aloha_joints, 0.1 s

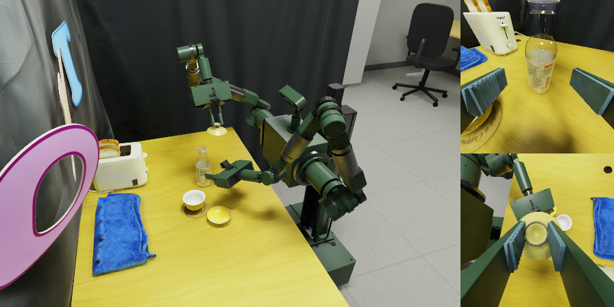R joints 27 83 36 -67 116 104 -14, 431 -11 327, -4 53 -85, 100 8 0, 28. L joints 118 -90 -112 -131 -129 -46 -12, 454 17 116, 43 -83 -37, -89 -46 1, 86. Torso joints 392. Base. Head 0 32. Camera 759 1023 922, -29 -77 -56, -94 35 0
[2.067, -1.573, -1.957, -2.283, -2.246, -0.797, -0.211, 1.00, 0.471, 1.456, 0.635, -1.161, 2.019, 1.815, -0.248, 0.32, 0.392, 0.000, 0.000, 0.000, 0.000, 0.561]

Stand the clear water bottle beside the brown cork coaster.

[2.060, -1.602, -1.977, -2.273, -2.276, -0.794, -0.219, 1.00, 0.471, 1.456, 0.635, -1.161, 2.019, 1.815, -0.248, 0.19, 0.392, 0.000, 0.000, 0.000, 0.000, 0.560]
